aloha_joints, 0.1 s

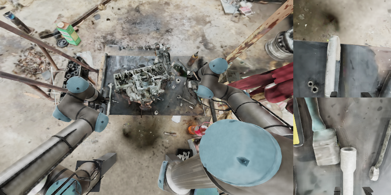R joints 69 -65 108 -147 -85 -19, 642 -380 58, 26 0 -97, 1 100 0, 29. L joints 67 -83 128 -135 -90 -27, 447 257 55, 0 0 -100, -7 100 0, 32. Camera 256 -36 792, 31 -1 -95, 2 -100 2
[1.165, -1.448, 2.230, -2.351, -1.576, -0.475, 0.37, 1.212, -1.136, 1.889, -2.572, -1.486, -0.339, 0.33]

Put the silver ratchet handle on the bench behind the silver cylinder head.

[1.122, -1.464, 2.270, -2.377, -1.576, -0.494, 0.37, 1.212, -1.137, 1.888, -2.572, -1.486, -0.339, 0.34]
